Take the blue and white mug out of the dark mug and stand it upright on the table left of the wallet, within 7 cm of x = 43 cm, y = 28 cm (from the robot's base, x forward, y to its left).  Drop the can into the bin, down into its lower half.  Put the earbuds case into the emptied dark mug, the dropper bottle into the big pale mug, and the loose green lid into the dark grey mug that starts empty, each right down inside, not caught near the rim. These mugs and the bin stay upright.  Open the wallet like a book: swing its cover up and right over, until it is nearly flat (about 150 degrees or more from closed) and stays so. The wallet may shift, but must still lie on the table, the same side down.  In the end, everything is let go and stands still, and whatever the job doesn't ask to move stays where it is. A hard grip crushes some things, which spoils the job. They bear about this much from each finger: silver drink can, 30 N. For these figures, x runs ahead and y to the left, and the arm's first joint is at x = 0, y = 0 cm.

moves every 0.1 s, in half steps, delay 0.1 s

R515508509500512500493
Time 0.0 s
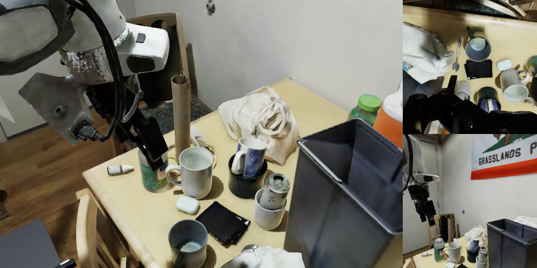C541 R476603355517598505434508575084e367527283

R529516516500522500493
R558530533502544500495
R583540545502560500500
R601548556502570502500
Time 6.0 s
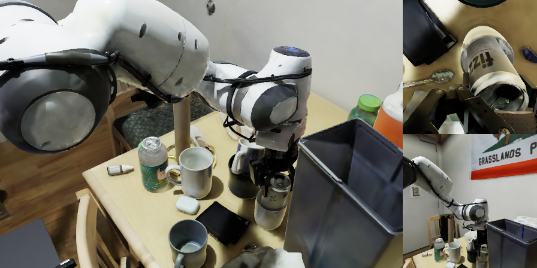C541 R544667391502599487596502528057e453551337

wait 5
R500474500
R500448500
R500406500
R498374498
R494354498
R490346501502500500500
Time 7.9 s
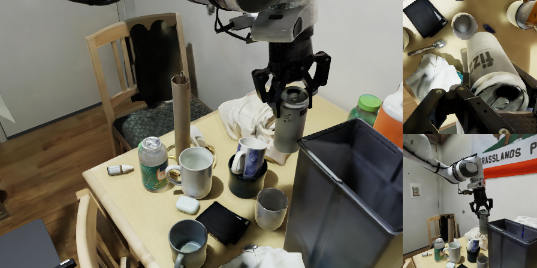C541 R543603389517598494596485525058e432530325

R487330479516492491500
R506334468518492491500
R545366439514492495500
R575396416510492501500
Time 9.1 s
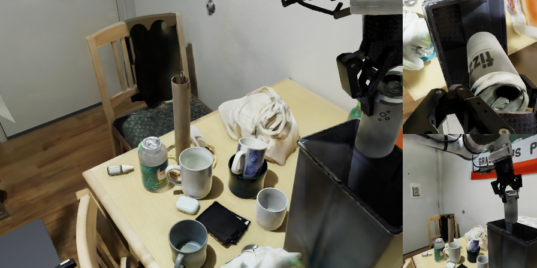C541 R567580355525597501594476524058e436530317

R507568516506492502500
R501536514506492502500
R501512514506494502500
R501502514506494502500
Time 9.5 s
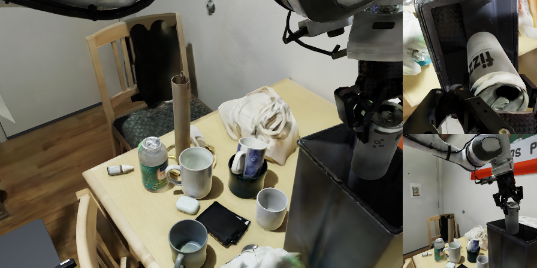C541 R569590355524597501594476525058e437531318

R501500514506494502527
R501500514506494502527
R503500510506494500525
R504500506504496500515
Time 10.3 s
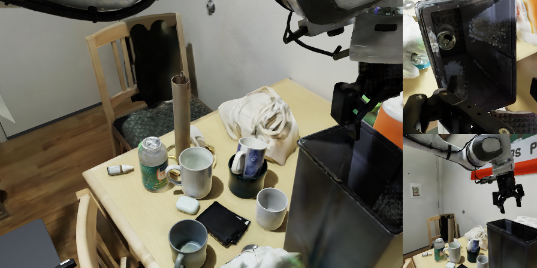C541 R569590357524597504593476527084e437531318

hold
hold
hold
hold
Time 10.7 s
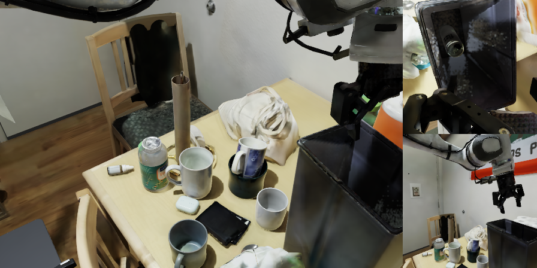C541 R569590357524597504593476527084e437531318

hold
hold
hold
hold
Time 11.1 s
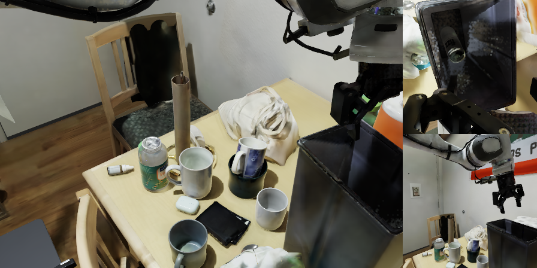C541 R569590357524597504593476527084e438531318

hold
hold
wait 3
R487478515498496500500
R470460530498492502500
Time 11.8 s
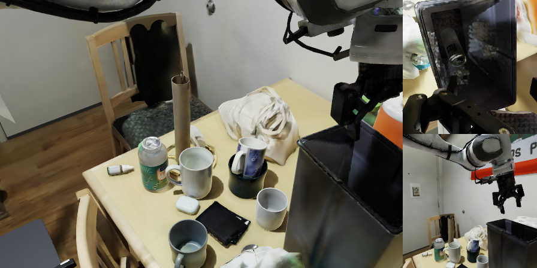C541 R569590357524597504593476527084e437531318

R433444560496484504500
R398434582494478506500
R366450602492476508500
R348472609490476509500
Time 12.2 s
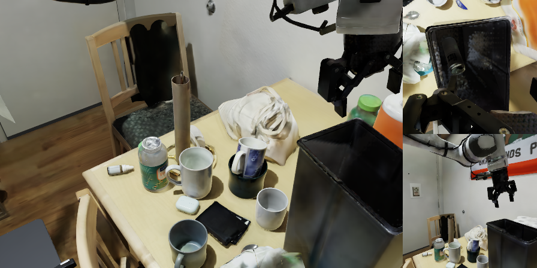C541 R562584367523597507591476533084e435530319

R340508607490478507500
R339536599488480507500
R339556593488482507500
R343562591490482505500
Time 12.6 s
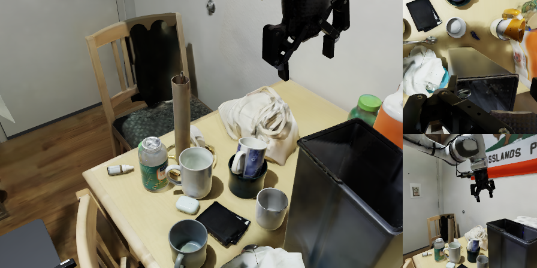C541 R542583388518598508587481546084e427526321

R347564591490484503500
R349562591492484500500
R351562591492484500500
R353560590492482500500
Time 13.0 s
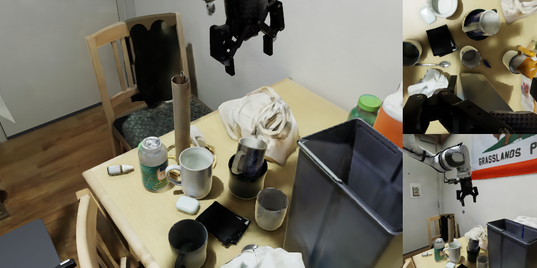C541 R520592407513599507582486555084e421524323

R357560590492482500500
R361560592492482500500
R363560594492482500500
R367562598492482498500
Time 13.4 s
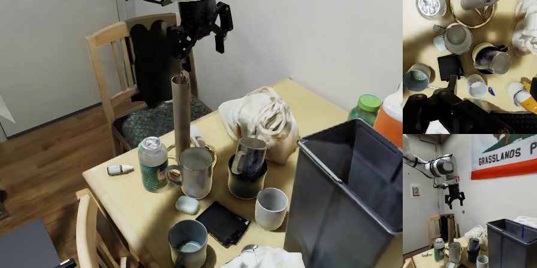C541 R498600424509599506576489564084e418524326

R372566603492482498500
R374568605494482500500
R380580605494482500500
R388590605494480500500
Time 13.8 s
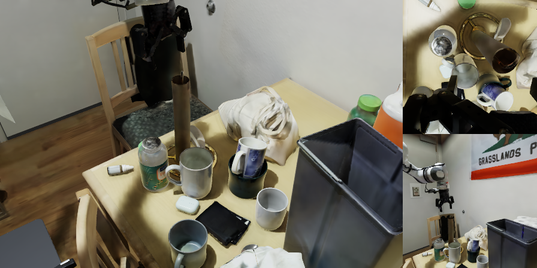C541 R477609441506600505568492573084e417526332

R405614594492478502500
R419636587492478502500
R444660565492478502500
R461676550494478502500
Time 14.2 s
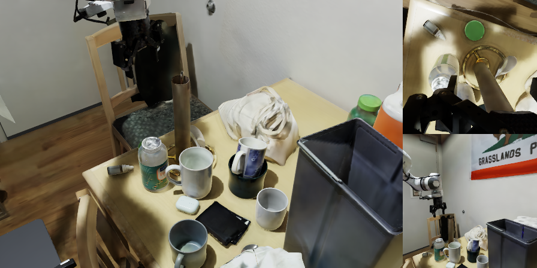C541 R460626455503600503559496580084e420532342

R482686531494478502500
R493690514494476500500
R500688504494476500500
R504682498494476500500
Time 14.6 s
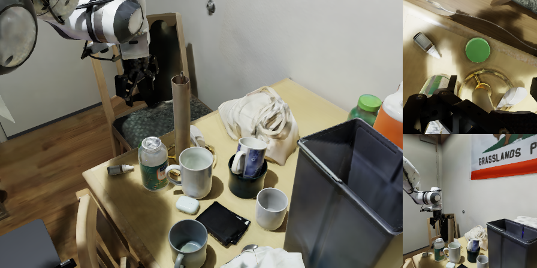C541 R456653460499600501551500586084e426541352

R504652496496478498500
R504624496496480498500
R504572498498486496500
R504532502498490494500
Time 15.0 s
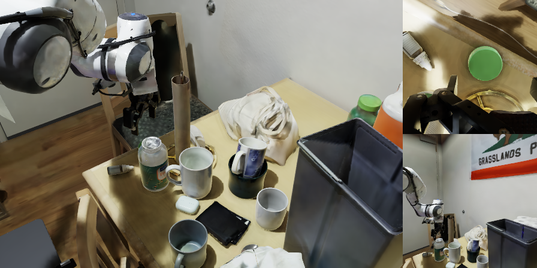C541 R456677459496600499544502590084e431551359

R506506502498492492500
R504494500498492492500
R504496498498492492500
R504498494498494494500
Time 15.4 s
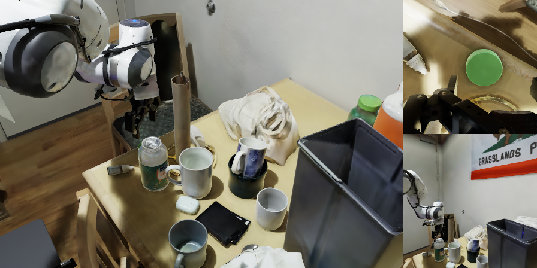C541 R456680461496600500543502590084e432553361

R504498492498496494500
R502498492
R502496494
R500494494
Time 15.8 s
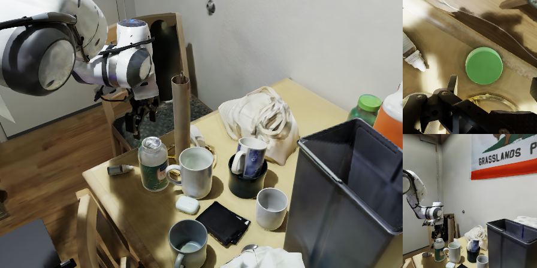C541 R457680460499600499541502591084e431553362

R500494494
R500496494
R498498494
R498500492
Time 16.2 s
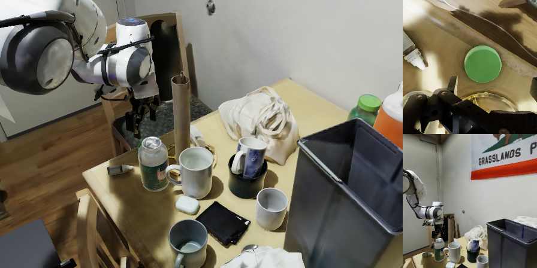C541 R457679460499600499541501591084e431553361

R496500494
R498500496
hold
hold
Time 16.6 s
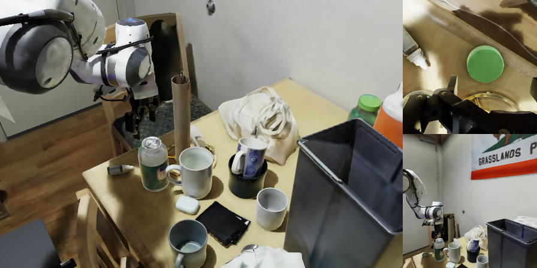C541 R457679460499600499541502591084e431553361

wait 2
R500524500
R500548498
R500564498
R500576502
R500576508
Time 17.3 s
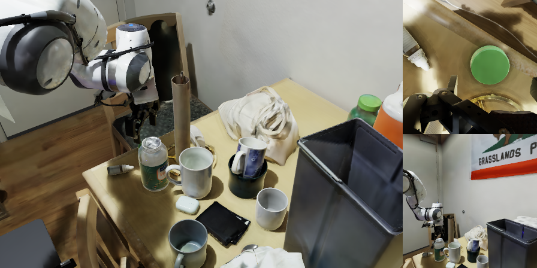C541 R457684458499600498541502591084e431554362

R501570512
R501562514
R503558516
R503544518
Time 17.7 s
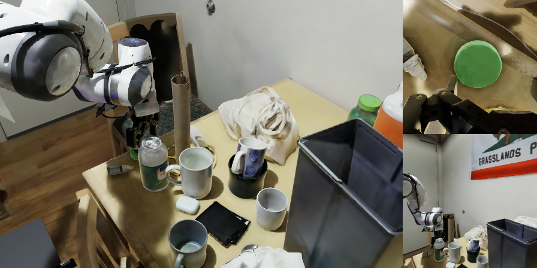C541 R456693456498600498541502591084e432558364

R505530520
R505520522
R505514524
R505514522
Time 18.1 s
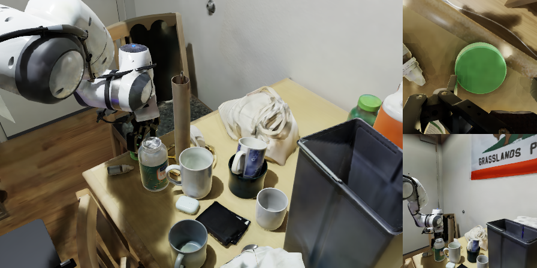C541 R456695456498600498541502591084e433559365

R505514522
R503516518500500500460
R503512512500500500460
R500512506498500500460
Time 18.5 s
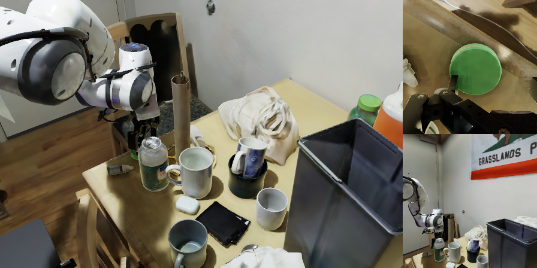C541 R457694459499600499540501592077e433560366

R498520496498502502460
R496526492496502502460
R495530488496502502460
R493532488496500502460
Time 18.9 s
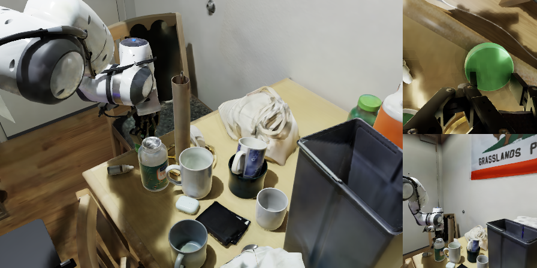C541 R458692461500600500540500591037e432560366

R493536488498500502468
R493536486498500502478
R493538486498500502488
R493538486
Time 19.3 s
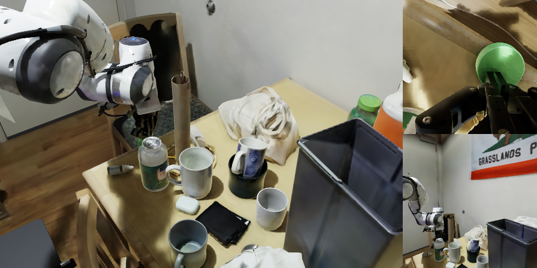C541 R458692461500600500540500591000e432560366

R493536486
R493536486
R493536486
R493536486
R493536486
R493536486
R493536486
R493536486
R493536486
R493536486
R493536486
R493536486
R493536486
R493536486
R493536486
R495536484
R499534480
R501530476
R504528470
R504524470
R508522465
R512518461
R512516461
R512512457
R511508455
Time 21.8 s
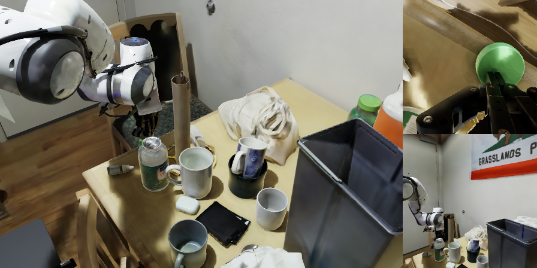C541 R459692460500600500541500591000e432560365

R507508456
R506508458
R502508460
R500506462496498502500
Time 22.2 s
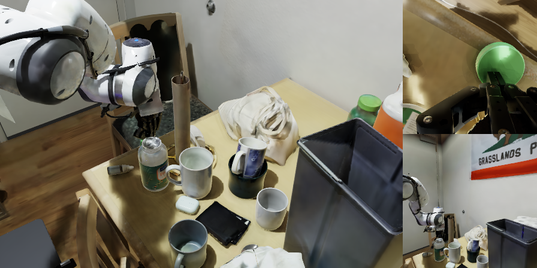C541 R460692460500600501542499591000e433559365

R500500500500500500500
hold
R500498500
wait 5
R498486500
R496474502
R494458508500500500540
R493444514500500500540
R489434525500500502540
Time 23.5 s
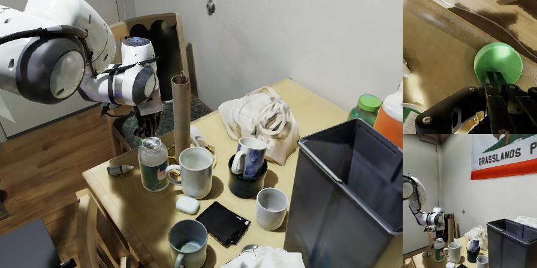C541 R460691461501600501541499591007e432559365

R486428531498502502540
R484436533498502502540
R482446533498502504540
R485462519498502504540
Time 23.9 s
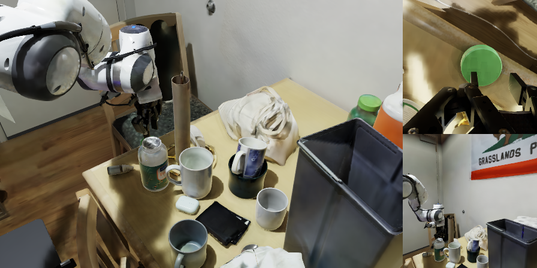C541 R460684466502600502541498591045e431558366

R488472509496502504535
R492482500496502504525
R492484498498502504516
R492486498498502504507
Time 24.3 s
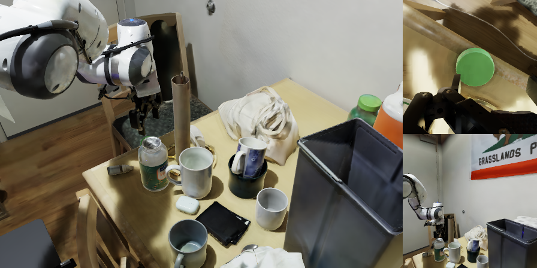C541 R459682468502600501541498591081e430558366

R492486498
R494488498
R494488500
R496492500
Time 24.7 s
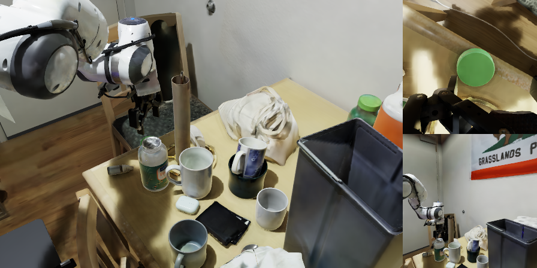C541 R458681468501600501542499591084e430558366

R496494498
R498496496
R500496496
R502496496
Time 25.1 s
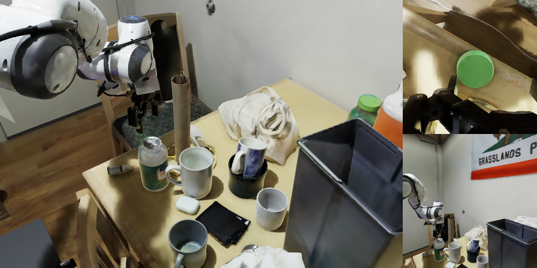C541 R458681468501600500542499591084e430558366

R502498496
R502498496
R500500496
R500500496
R498500496
R498500496
R498500496
hold
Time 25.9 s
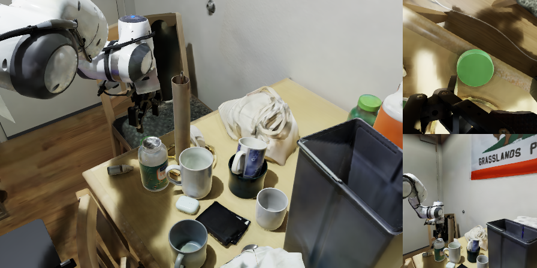C541 R458680468501600500542499591084e430558366

hold
hold
hold
hold
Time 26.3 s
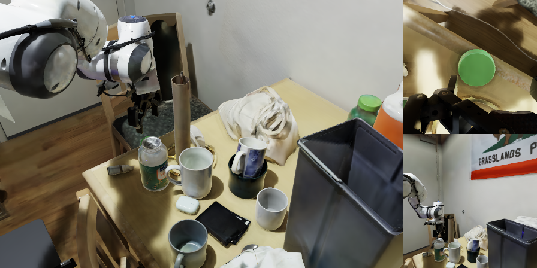C541 R458680467500600500542500591084e430558366

hold
R500518492
R501534482498500502500
R501546478498498504500
R503554480
R503554490
R504554500
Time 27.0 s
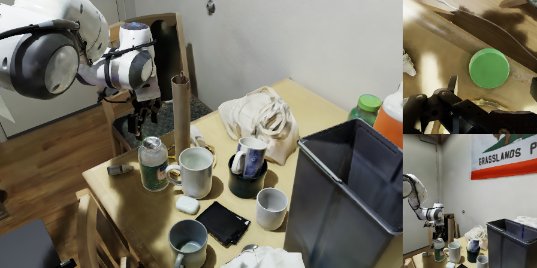C541 R457685462498600498541503591084e431558365

R502554508
R505554512
R507554514
R509554514
